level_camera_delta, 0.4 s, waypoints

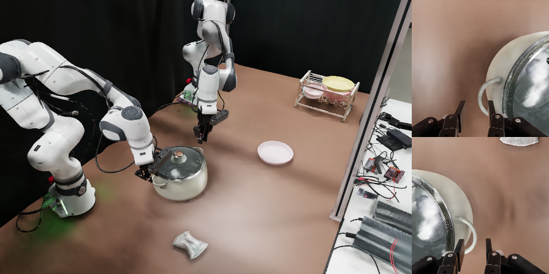R -217 942 982, 9 98 15, -57 17 -80, 32. L -15 956 1245, -10 99 -14, -58 -17 -79, 34. Camera 1122, 0 60 80, 100 0 0

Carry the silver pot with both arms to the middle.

R502554515499507499499 L496557489500507501499
